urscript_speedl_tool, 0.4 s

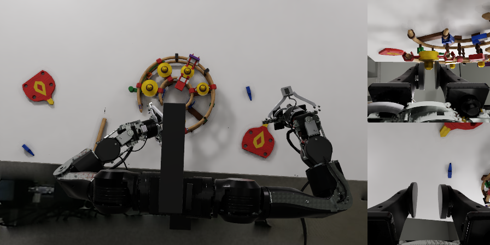R 309 1411 256, -8 89 46, -98 1 -19, 31. L -15 1473 229, 79 50 35, -38 -4 92, 16. Camera 1560, 0 99 15, 100 0 0

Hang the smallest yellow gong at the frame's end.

speedl(in_tool([0.000, 0.000, 0.000, 0.00, 0.00, 0.00]), a=5) # right
rq_move(159) # right
speedl(in_tool([-0.007, 0.000, 0.012, 0.00, 0.00, 0.00]), a=5) # left
rq_move(255) # left
